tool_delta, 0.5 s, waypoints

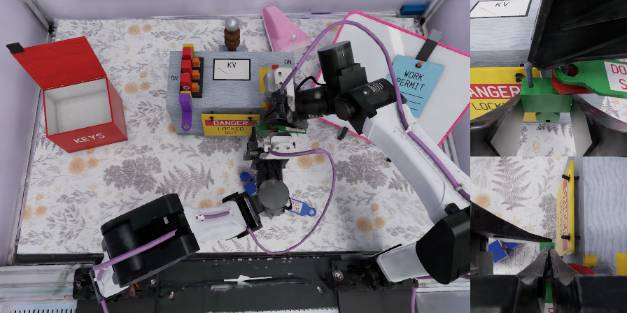R 68 679 304, -88 48 1, -2 -7 100, 4. L 68 739 301, -2 -1 100, 100 5 2, 42. Camera 893, 0 95 31, 100 0 0

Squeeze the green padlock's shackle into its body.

R491499502501497503496 L507504501499502495489
